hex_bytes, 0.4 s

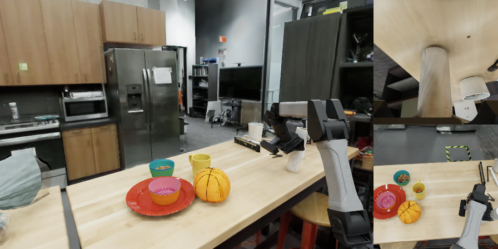R 516 339 919, 51 83 21, -30 -6 95, 44. Camera 458, -1 23 97, 100 2 0

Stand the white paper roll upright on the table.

8197E882482E720709FFF
